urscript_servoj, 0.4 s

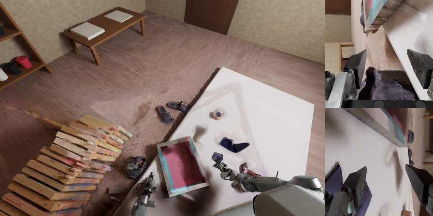R joints -47 34 -54 79 -26 -9 34, 399 -243 89, 80 39 -46, 44 14 89, 54. L joints 50 -45 42 -47 35 -14 -48, 451 311 60, 84 -45 -31, -31 7 -95, 55. Camera 117 307 1444, 58 -15 -80, -25 -97 0
servoj([-0.8264, 0.5929, -0.9348, 1.3795, -0.4572, -0.1620, 0.5953]) # right
rq_move(118) # right
servoj([0.8705, -0.7896, 0.7367, -0.8190, 0.6085, -0.2388, -0.8392]) # left
rq_move(117) # left

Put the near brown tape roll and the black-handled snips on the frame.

servoj([-1.0551, 0.4734, -0.7529, 1.6871, 0.0525, -0.2622, 0.5817]) # right
rq_move(119) # right
servoj([1.0593, -0.7567, 0.5274, -1.0121, 0.1378, -0.2730, -0.7119]) # left
rq_move(120) # left
